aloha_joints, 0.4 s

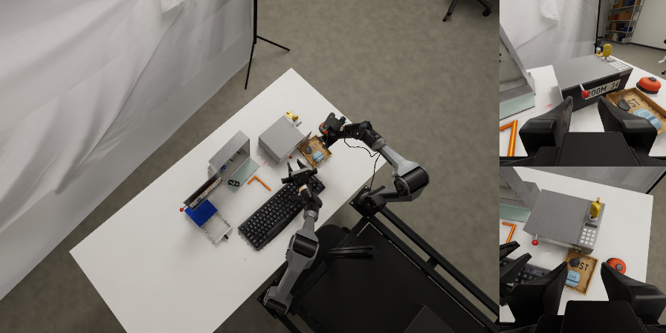R joints -24 84 -57 21 42 -40, 352 -332 182, 51 12 -85, 23 -97 0, 52. L joints -67 130 -80 -65 -42 42, 353 -160 105, 85 -41 -34, -44 -90 -1, 41. Camera 189 252 1434, 21 -19 -96, -68 -73 -1
[-1.170, 2.277, -1.388, -1.127, -0.740, 0.740, 0.41, -0.412, 1.467, -0.989, 0.363, 0.729, -0.692, 0.52]

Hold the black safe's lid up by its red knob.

[-1.139, 2.341, -1.483, -1.130, -0.710, 0.775, 0.42, -0.412, 1.467, -0.989, 0.363, 0.729, -0.692, 0.53]
